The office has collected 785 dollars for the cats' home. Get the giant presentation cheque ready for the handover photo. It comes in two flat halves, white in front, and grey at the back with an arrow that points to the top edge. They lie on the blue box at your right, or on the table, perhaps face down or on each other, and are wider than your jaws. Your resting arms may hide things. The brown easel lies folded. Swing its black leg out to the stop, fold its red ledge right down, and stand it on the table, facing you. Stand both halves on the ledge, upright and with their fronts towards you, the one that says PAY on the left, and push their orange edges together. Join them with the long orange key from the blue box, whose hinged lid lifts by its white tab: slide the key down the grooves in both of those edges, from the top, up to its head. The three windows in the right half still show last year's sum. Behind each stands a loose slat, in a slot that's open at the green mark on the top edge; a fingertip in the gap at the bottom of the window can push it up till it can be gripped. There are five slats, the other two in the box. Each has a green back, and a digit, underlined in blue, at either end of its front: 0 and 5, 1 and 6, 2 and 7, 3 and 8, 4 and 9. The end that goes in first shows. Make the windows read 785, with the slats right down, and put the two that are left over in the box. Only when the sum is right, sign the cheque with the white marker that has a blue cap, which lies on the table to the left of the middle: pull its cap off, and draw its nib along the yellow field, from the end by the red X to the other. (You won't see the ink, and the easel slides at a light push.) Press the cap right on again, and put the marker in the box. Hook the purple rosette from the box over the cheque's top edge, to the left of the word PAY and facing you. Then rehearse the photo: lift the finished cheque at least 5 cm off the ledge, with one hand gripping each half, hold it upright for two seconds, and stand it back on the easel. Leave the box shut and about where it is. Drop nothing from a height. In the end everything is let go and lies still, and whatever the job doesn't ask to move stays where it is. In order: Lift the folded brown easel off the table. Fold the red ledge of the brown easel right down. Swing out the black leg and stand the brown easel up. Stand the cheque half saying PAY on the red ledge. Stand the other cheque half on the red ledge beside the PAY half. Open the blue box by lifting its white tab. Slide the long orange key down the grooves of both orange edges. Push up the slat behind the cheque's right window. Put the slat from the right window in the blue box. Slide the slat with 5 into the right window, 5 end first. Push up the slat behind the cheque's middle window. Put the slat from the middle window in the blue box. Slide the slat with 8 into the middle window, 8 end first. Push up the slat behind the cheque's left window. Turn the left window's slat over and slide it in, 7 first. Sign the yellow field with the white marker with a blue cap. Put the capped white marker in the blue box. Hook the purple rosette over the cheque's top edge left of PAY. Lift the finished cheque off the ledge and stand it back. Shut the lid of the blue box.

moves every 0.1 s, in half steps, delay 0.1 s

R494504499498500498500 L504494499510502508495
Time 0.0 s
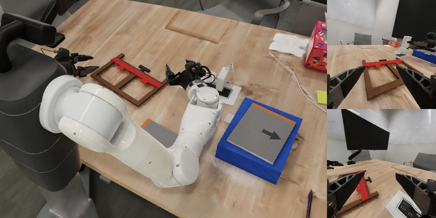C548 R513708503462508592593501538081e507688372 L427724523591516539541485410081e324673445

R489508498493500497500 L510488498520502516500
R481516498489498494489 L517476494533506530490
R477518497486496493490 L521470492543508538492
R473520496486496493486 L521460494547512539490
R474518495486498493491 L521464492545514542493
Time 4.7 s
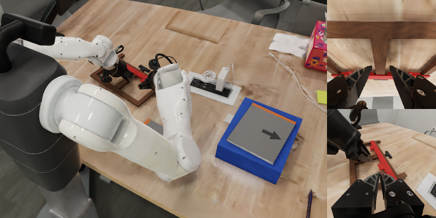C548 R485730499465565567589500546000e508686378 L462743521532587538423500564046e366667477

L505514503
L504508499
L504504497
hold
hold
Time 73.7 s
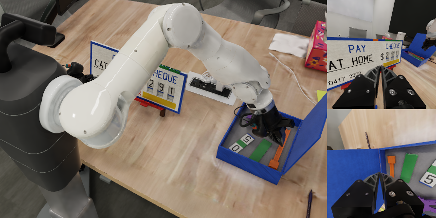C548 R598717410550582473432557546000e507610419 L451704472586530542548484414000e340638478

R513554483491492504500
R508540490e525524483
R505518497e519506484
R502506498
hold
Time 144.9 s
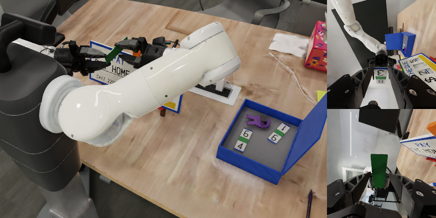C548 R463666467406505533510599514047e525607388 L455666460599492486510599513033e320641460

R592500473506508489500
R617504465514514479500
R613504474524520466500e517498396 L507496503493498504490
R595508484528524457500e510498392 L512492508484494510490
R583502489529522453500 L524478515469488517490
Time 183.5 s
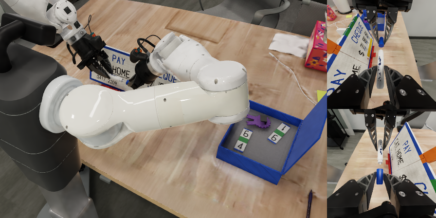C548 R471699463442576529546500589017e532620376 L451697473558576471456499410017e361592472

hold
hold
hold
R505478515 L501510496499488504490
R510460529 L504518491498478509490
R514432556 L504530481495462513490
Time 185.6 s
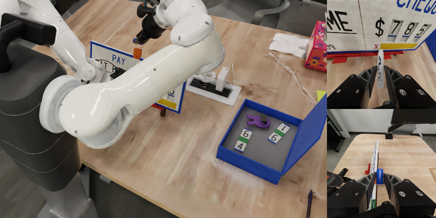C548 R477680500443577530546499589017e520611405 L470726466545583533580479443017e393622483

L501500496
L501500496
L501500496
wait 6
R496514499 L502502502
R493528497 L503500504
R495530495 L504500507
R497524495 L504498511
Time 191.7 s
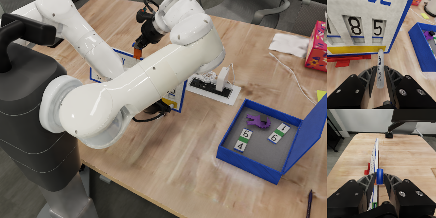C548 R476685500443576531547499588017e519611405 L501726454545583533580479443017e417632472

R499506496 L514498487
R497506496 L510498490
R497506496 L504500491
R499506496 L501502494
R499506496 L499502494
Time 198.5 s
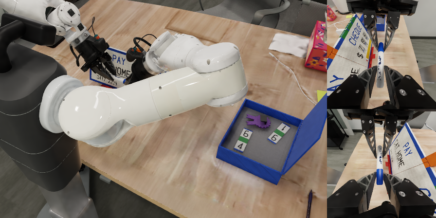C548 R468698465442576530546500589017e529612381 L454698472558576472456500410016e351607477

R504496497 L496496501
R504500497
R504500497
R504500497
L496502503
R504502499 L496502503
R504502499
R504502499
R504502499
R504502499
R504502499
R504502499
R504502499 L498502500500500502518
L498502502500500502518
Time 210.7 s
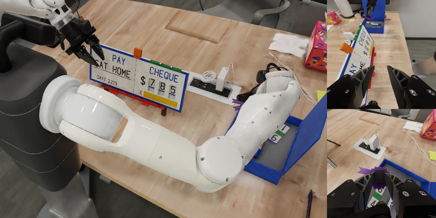C548 R569704448488578561599507511023e527652350 L444684477559575470456499410033e337607470

R375452487514456509490 L509474502462502467500
R374456492517456511490 L506476509456502464500
R374458496519454510490 L504478509454502467500
R374460504523454512490 L504480509457502468500
R373458510525456513490 L503484505457504468500
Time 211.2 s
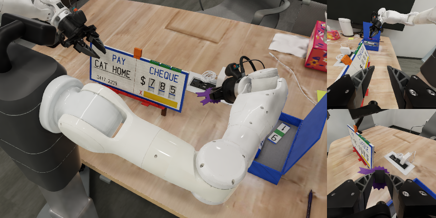C548 R536691448454563563585511551023e526646341 L447675477576537446449482416033e338615474

R372458514530458514490 L503486504459506472500
R371456517532458514490 L503492504463508477500
R369458519534460515490 L504496501472506483500e523544520
R368454525538460517490 L504502499481504490500e515538513
R369456529541462518490 L500504500489502494500
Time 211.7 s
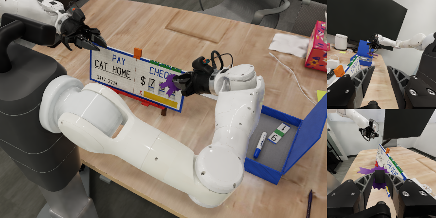C548 R504680452425538555559501581023e525654345 L448670477577504436440471426033e343624479

R371456537543462520490 L498506500
R370460543545464521490
R371460549548466523490e475580585
R383464547543472522490e473566585
R395468544539476520490
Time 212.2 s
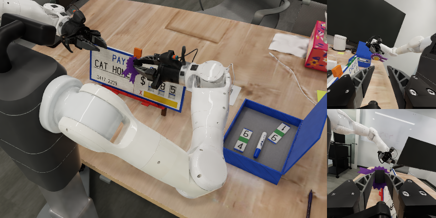C548 R469670464407502536534472590023e519674361 L448670477576502435439470427033e344626479

R421476535530482516490
R444482526521488514490
R474490514511496506490
R491498504e504494507
Re509490502
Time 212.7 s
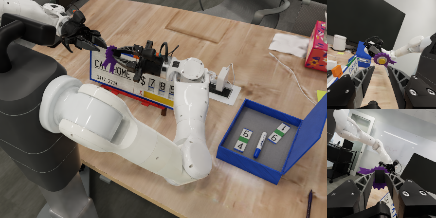C548 R460668468405490529530463588023e514681371 L448671477576502435439470427033e344626480

hold
hold
hold
L514498487
L524498477498498502500
L527496472
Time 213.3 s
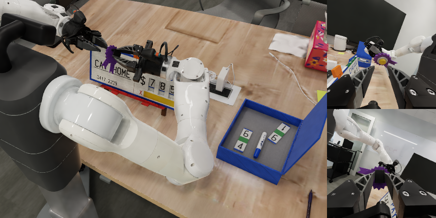C548 R460668468405491529530463588023e515680370 L450670476577502436440469426033e344626480

L522496477
L513498485
L512500487
L512500487
L513500485
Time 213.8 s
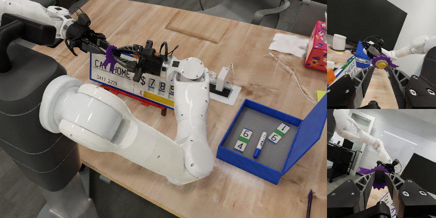C548 R460668468405491529530463588023e515680370 L454670472577503436440469426033e346625480

L514500487
L514500487
L512500489
L507500492
L503500495e496508499
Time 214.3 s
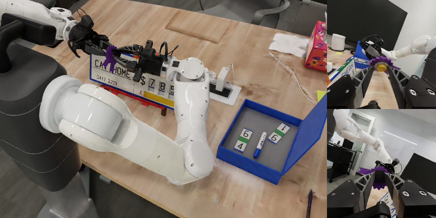C548 R460668468405491529530463588023e515680370 L456670470577503436440469426033e347625480

Le496508499
hold
hold
hold
hold
L500500500498500500466
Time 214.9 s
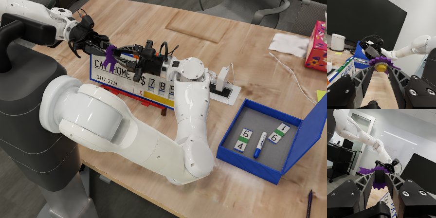C548 R460667468405491529530463588023e515680370 L456670470577503436440469426033e346626480

L500500500498500500466
L500500500500500500479
L500500500500500500479
L500500500500500500479
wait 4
R500500500500498500520
R500500500500498500520
R500500502500500500516
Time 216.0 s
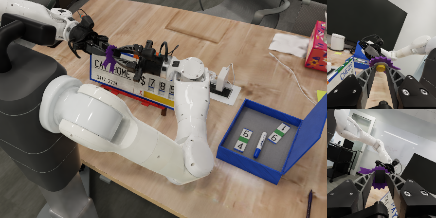C548 R460668468404491528529463588040e515680371 L456670469577502436440468427021e346626480

hold
hold
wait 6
R523502493
R548504486
R573510497485502487500 L481500516503496504490
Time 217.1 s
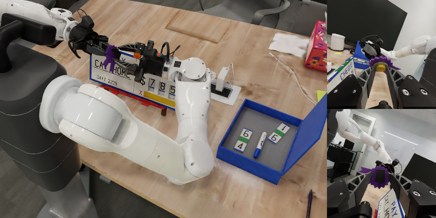C548 R464668466404491528529463588042e517677372 L456670469577502436440468427021e344626479

R584512511472502471500 L461500531505492505490
R575504525468504462500e551422528 L465502536517474515490
R558502535465504460500e547418537 L478506533528458527490
R547508537463506459500 L483494528530454526490
R541508538465508460500 L485488528532456524490
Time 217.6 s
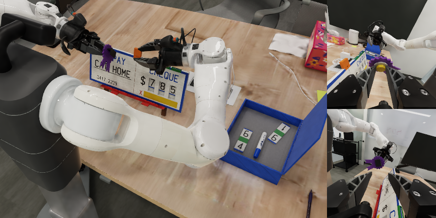C548 R480672472408529528524486596042e525663378 L450674477587528460467473410021e331624471

R531512542467510460500 L483492528532456526490
R524516546468510462500e510434559 L483494528532458526490
R517522550469512461500e507432562 L484498530532458526490
R517528552469516458500 L484500530532458528490
R510526549472514463500 L483502528530460528490
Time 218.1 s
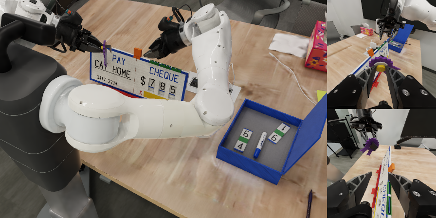C548 R487679484429567523535506593042e527649391 L445677486582557508512498401021e320625461

R505524546477512466500 L483508526531460530490
R503518532483510475500e489450543 L485512524531462532490
R499510523488506484500e492454530 L487516517530464535490e577448564
R506506511494504489500 L491518516528464537490e608442578
L492530510526464537490
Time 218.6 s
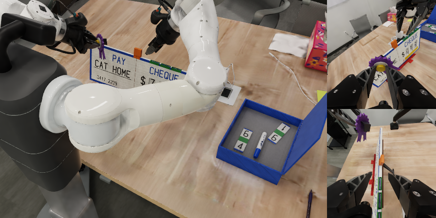C548 R488684491445582517544511589042e524640402 L439678497550568554547531418021e334617469

L498528511528466537490
Re504480497 L501524514529466539490
Re505476495 L504520511526468535490
R508498498 L506520509523472532490e685434488
R504498499 L509522512515484521490e634436474
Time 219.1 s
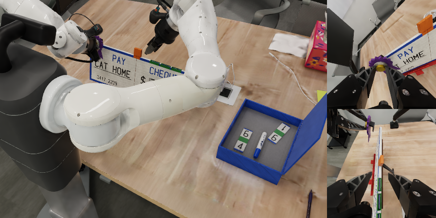C548 R488684491445582517544511589042e524637403 L434686501504563577558562447021e368605480

L514504528515498511490
L505504515507498503490
Re503488495 L501504504e515492493
Re503488495 Le509490494
R506500499 L502498502
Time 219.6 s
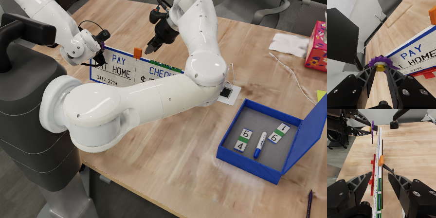C548 R488684491445582517544511589042e525636403 L436686504500558581556568452021e382599477

hold
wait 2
L511500514498502500490
L522502526496504501490
L518504529e515476485
L512506526e524470479
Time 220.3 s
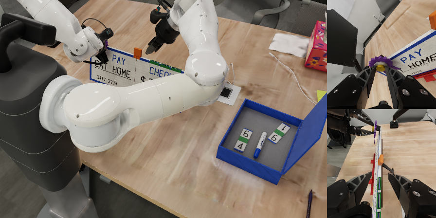C548 R489684491445582517544511589042e525635402 L439688508501561580555566449021e384598477

L510498518
L506500511
L503502504e514484487
Le513482485
L502496502
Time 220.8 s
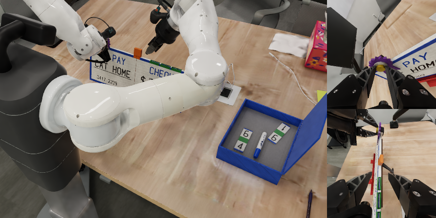C548 R489684491445582517544511589042e525635402 L440688510501560580555567450021e387594474

hold
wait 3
L500502500
L500506498
L499512496e519486486
L497514495e527484482
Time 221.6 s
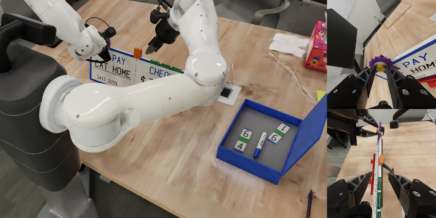C548 R489684491445582517544511589042e525635402 L440690510501560580555566449021e389593473

L500506498
L499510496
L499514494
L499514494e521490485
L497512496e525488483
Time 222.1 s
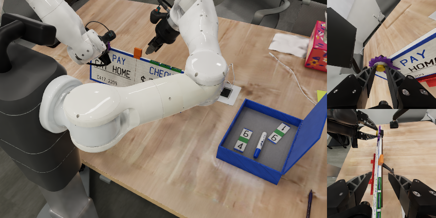C548 R489684491445582517544511589042e525635402 L440692509501560580555566449021e393592471

L500508498
L499510496
L499508496
Le505496495
Le505494493
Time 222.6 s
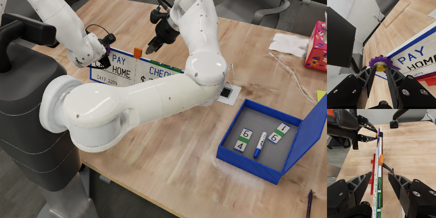C548 R489684491445582517544511589042e525635402 L440694509501559581555567450021e396591469

hold
hold
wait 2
L498500498498500500517
L500500500498500502517
L500500500500500502514
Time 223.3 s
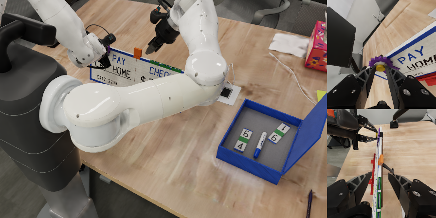C548 R489684491445582517544511589042e525635402 L440694509501560580554567449035e397591468

hold
hold
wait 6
L499488484
L500478469
L511460467482516502500
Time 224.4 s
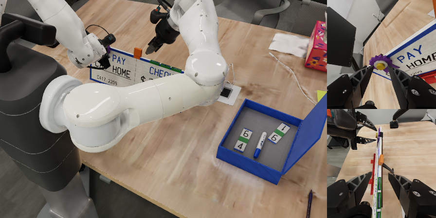C548 R489684491445582517544511589042e525635402 L440692506500560580554567450037e393589467

L521446471466530503500
L521436494463532498500
L524440505463534498500
L523450512460536496500
L523456514462536494500
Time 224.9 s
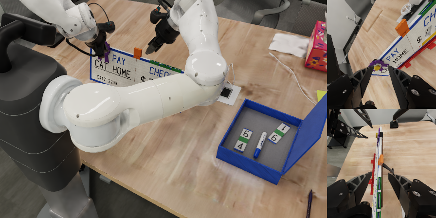C548 R489684491445582517544511589042e525635402 L447682500521584551526545415037e372583466

L523470514461536492500
L525480513461538490500
L523498514461538490500
L524508515461540490500e505528523
L526520515463540487500e526528527
